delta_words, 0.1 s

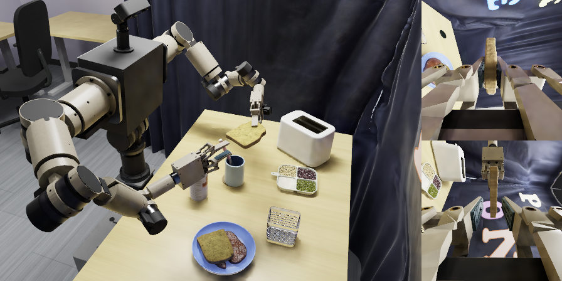R 46 630 874, 80 -15 58, -17 -98 -1, 29. L 150 609 973, -16 3 -99, -18 -98 -1, 14. Camera 968, 0 56 83, 100 0 0

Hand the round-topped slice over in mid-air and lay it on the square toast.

R right 10 up 2 away 9 tipaway 0 open 1 L tipaway 0 close 1
